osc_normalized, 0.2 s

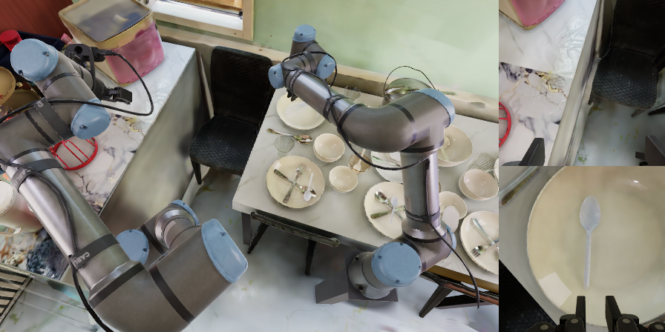R 708 -116 115, 0 0 -100, -80 -60 0, 21. L 378 449 419, 49 1 -87, 2 -100 0, 87. Camera -177 30 1049, 49 2 -87, 5 -100 0

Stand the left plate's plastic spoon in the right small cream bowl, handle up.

[0.043, -0.011, -0.219, 0.002, -0.002, -0.055, 0.53, 0.000, 0.000, 0.000, 0.000, 0.000, 0.000, -0.99]
